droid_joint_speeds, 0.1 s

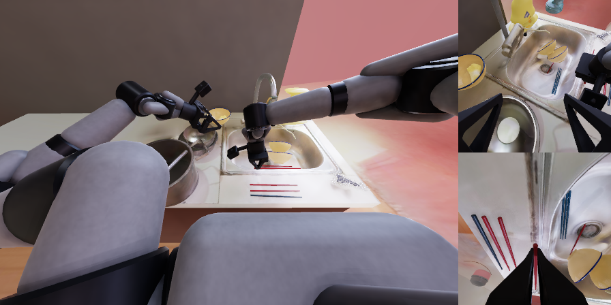R joints -84 25 -89 -108 27 72 -55, 385 -58 43, -13 -19 -97, 99 -2 -13, 5. L joints -15 69 3 -139 58 47 -36, 501 120 184, 38 -72 -57, -88 -47 0, 89. Torso joints 628. Base. Camera 63 60 459, 69 0 -72, 0 -100 0

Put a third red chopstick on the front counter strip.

[0.09, 0.02, 0.07, -0.38, 0.16, 0.23, 0.24, 1.00, 0.00, 0.00, 0.00, 0.00, 0.00, 0.00, 0.00, 0.01, 0.000, 0.000, 0.000, 0.00]
